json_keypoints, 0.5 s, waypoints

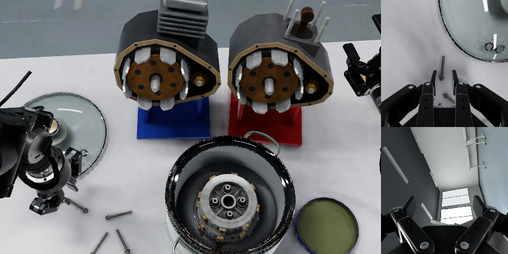R 645 -235 258, 93 34 13, 4 27 -96, 87. L 379 320 57, 1 -3 -100, 90 -43 2, 27. Camera 96 67 902, 46 1 -89, 3 -100 0
{"right": {"points": [533.6, -276.1, 241.6, 643.0, -249.6, 309.4, 647.2, -220.3, 206.2]}, "left": {"points": [377.3, 322.5, 177.2, 400.3, 309.5, 57.8, 357.8, 329.5, 56.7]}}

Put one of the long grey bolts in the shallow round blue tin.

{"left": {"points": [372.4, 314.2, 175.1, 390.3, 303.9, 55.0, 353.8, 325.3, 55.2]}}
